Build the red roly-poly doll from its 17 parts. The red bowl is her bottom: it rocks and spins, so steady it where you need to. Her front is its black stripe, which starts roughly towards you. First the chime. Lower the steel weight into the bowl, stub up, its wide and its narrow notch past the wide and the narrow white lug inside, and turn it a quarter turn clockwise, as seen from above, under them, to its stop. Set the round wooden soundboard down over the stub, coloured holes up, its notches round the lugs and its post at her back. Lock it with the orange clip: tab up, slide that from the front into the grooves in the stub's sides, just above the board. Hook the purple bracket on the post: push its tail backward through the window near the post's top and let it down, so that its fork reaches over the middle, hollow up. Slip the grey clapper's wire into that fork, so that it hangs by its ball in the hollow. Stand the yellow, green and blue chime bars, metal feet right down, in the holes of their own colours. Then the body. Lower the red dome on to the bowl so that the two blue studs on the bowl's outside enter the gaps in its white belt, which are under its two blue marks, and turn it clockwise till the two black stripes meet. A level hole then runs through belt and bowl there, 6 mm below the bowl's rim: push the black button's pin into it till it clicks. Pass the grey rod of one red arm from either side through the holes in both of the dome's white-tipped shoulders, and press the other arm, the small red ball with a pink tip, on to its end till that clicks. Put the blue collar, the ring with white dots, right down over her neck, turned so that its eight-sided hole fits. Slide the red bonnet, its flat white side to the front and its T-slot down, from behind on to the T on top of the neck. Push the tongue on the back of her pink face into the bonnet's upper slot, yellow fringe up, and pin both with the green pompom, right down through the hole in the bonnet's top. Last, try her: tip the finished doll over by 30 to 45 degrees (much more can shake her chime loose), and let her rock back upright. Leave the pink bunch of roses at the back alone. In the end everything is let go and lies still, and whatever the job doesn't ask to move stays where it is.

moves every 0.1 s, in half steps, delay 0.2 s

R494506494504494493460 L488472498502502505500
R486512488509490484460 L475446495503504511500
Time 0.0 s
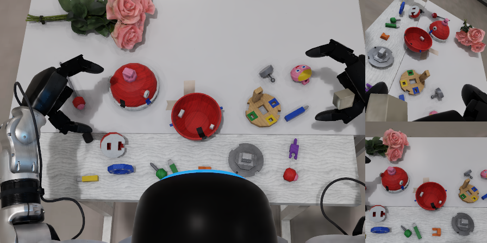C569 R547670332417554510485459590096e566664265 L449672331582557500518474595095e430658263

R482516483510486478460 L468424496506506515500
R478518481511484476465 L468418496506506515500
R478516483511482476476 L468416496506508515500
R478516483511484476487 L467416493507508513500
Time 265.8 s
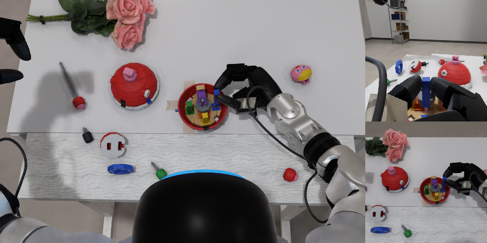C569 R505685337401501484484499599009e555660285 L431632328560580496539475589017e422638273

R501520498
R502520497
R502522497
R502522497
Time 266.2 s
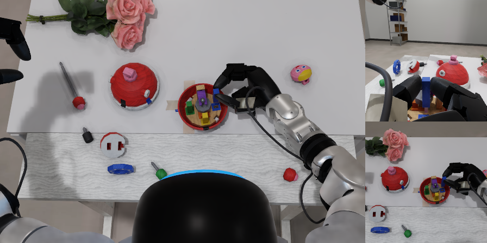C569 R505686337401500486486498599009e553661285 L431632328560580496539475589017e422638273

R502518497
R505516496
R503514495
R500514496
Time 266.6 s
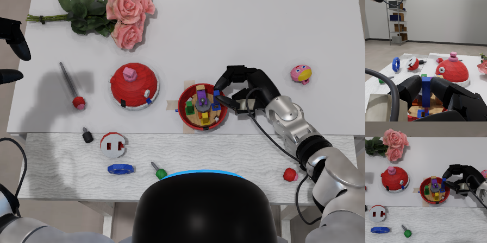C569 R505688338401500486486498599009e550662285 L431632328560580496539475589017e422638273

R500514496
R500514496
R500514496
R498514495
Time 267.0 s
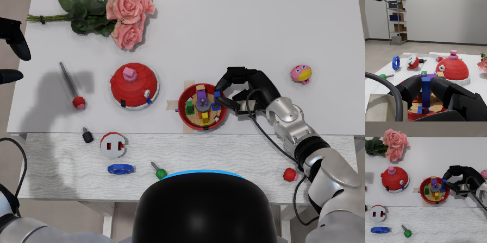C569 R505690338401500486486498599009e549663286 L431632328560580496539475589017e422638273

R498516495
R499518493498498495494
R499520493497498494494
R500500500500500500494
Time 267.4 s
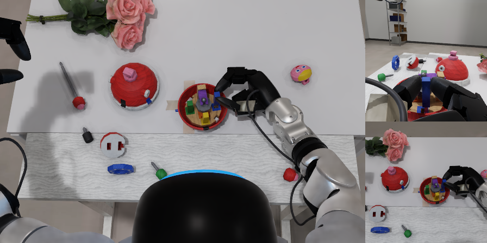C569 R505690338401499486486496599009e547663286 L431632328560580496539475589017e422638273

hold
hold
R499504497
R498504495
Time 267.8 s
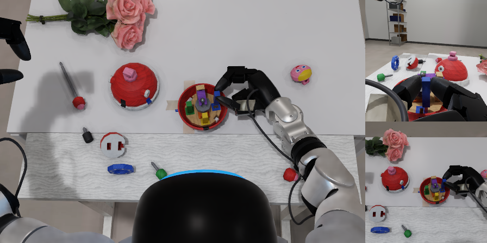C569 R505690338401498486486496599009e546663286 L431632328560580496539475589017e422638273

R498504495
R497504496
R497504498
R500500500
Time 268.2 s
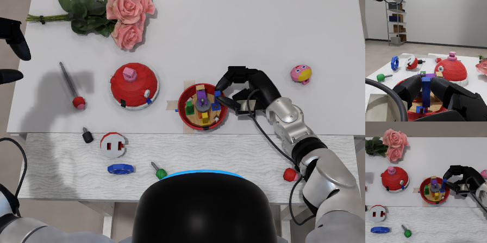C569 R505690338401498486486496599009e547663286 L431632328560580496539475589017e422638273

R502492501
R500492500
R498494499
R497500498
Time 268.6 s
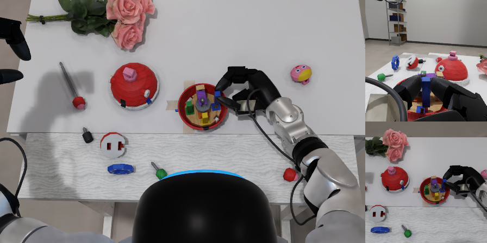C569 R505690338401499486486496599009e547663286 L431632328560580496539475589017e422638273

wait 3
R499502497501498498494
R498502495498498495494
R498504492498498492494
R496504491498496492494
